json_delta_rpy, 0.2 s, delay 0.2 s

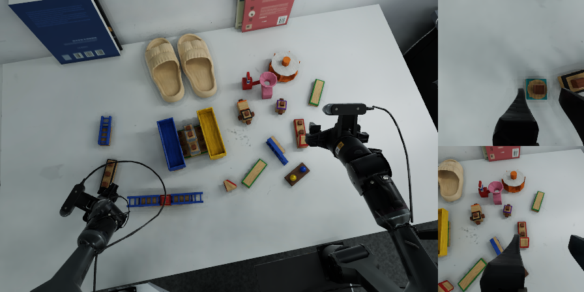R 330 -309 216, 67 -12 -74, -17 -99 1, 67. L 281 336 34, 31 39 -87, 80 -60 1, 51. Camera 118 13 930, 29 -6 -96, -19 -98 0

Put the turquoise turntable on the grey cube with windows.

{"right": {"grip": 0.68}, "left": {"position": {"x": 0.2, "y": 1.1, "z": -0.5}, "grip": 0.49}}
